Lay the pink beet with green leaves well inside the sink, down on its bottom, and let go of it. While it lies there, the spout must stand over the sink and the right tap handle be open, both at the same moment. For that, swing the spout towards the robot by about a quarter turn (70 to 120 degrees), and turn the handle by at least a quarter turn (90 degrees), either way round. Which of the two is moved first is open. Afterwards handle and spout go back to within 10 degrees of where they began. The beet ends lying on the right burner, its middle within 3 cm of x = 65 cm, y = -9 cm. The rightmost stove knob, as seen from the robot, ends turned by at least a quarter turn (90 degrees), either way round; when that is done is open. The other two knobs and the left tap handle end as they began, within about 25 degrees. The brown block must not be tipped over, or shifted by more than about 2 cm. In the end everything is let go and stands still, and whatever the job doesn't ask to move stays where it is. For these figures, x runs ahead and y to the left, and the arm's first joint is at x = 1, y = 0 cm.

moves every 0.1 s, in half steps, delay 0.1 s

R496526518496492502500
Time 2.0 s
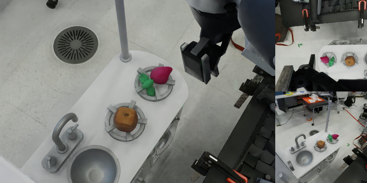C564 R539606319530595512441528424088e627509272

R495554536494482502500
R490596564488470506500
R490628588484460506500
R491648604484454506500
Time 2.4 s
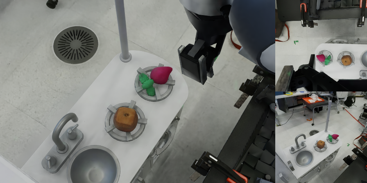C564 R537615324526596510449523417088e624510276

R491654610482450506500
R489654608484448508500
R487652606484448508500
R485650604486448510500
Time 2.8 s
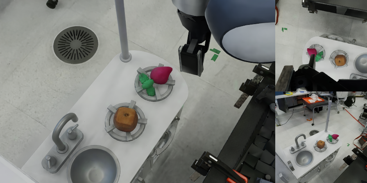C564 R536638339519598507469513406088e613513286

R483650604486448510500
R481648607488446510500
R477648611490446510500
R473648615490446512500
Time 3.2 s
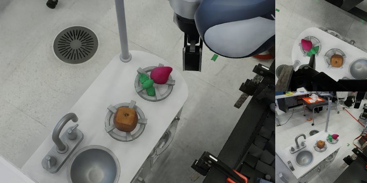C564 R534663355512599503497504400088e601522302

R471652617490446512500
R469654617492446512500
R467656615492446514500
R463656613492446514500
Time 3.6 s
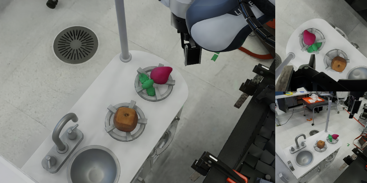C564 R533682368507600501519500402088e594534316

R463656611492448516500
R463656605494452516500
R463658599494456516500
R466656579496466516500
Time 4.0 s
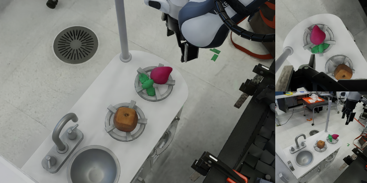C564 R532704381501600498542498409088e591553332

R468654563496472514500
R471650545498482512500
R473644533498488510500
R475604525500492508500
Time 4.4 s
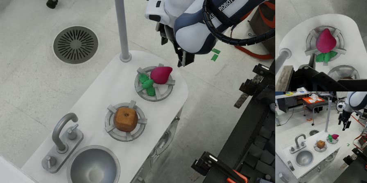C564 R531726387498600496551497414088e591572340

R477566521502494508500
R479530521502496506500
R483508520502496506500
R486498518502496504500
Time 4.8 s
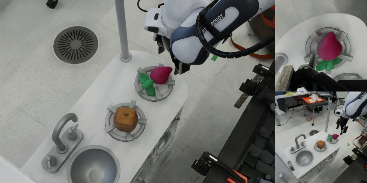C564 R529734388496600496552498414088e590582342

R490498512
R494500508
R494502506
R496502506
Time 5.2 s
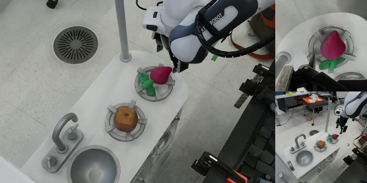C564 R528734389495600496552499414088e590583342

R496502506
R496502506
R496502506
R496502506
R496502506
R498502504
hold
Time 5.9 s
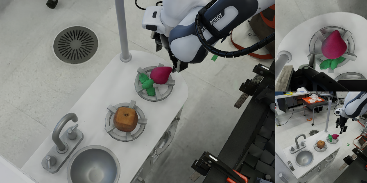C564 R528734389495600496553500415088e590583342

hold
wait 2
R498516498498502502500
R496534496498504504500
R494560494496506506494
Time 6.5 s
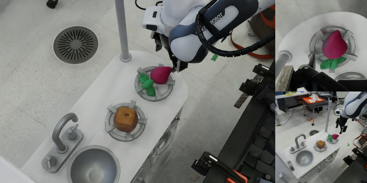C564 R528735389494600496553499415088e591585342

R490582492496510508494
R486592492496510510492
R484594494496512512500
R482578498498510510500
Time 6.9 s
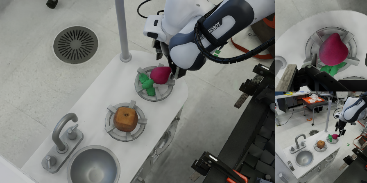C564 R528746387492599493550498413079e591594343

R482562504500506508500
R482540506500504506500
R482524508
R486512506
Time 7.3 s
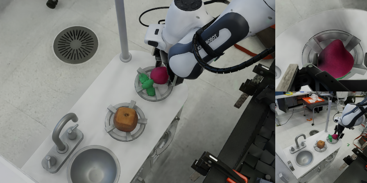C564 R526754387489599493548499412079e592603342

R490506504
R494502500500502502460
R494502498500502502460
R496502498500500502460
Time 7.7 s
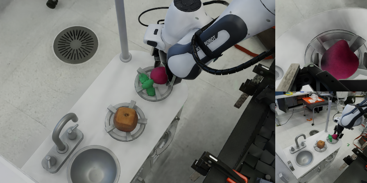C564 R526755387489599493548500412062e592605342

R496502496500500502460
R496502496500502502460
R496502496500502502460
R496502496500502502460
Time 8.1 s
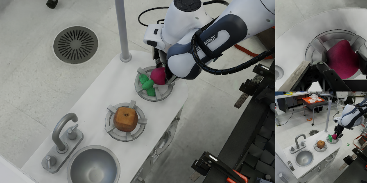C564 R526755387489599494548500412053e592605342

R496502496500502502460
R496502496
R496502496
R496502496
R496502496
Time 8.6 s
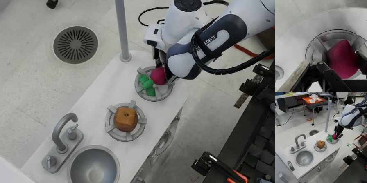C564 R526755387488599493547500412053e592605342

R498502496
R498500496
R498500496
R498500496
R498500496
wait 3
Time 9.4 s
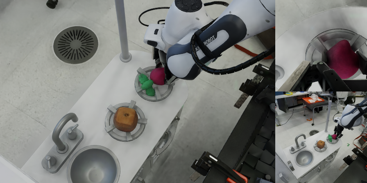C564 R525755387487599493547500412053e592605342

hold
hold
R504500500
R506500502
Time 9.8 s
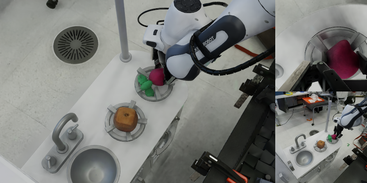C564 R525755387487599493547500412053e592605342

R506500502
R506500502
R506500502
R506500502
R506500502
R504500502
R504500502
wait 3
R502472500
R502444498
R500400496
R502360492
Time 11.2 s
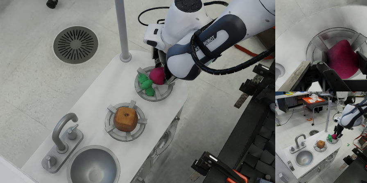C564 R524752388487599495548502412053e592600342

R487346462496508496490
R476346431496516494490
R455386385496526492490
R438426352496532492490
